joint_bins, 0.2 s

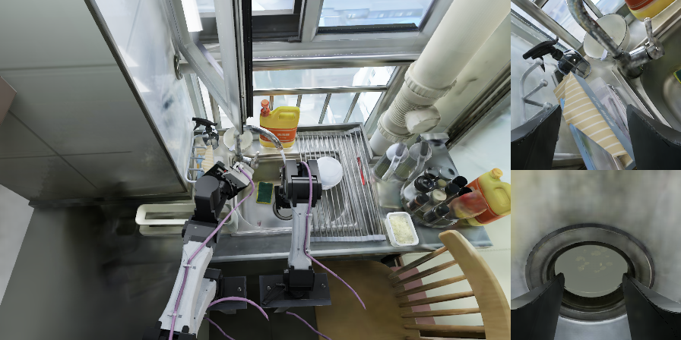R joints -3 140 61 5 0 -3, 360 -156 -189, 28 -2 -96, -1 -100 2, 54. L joints -11 48 37 -4 7 37, 318 77 227, 92 -29 -26, -40 -73 -55, 59. Camera -114 -4 982, 50 -2 -87, -4 -100 0

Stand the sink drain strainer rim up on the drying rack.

127 128 129 128 128 127 163 128 128 128 128 128 128 177
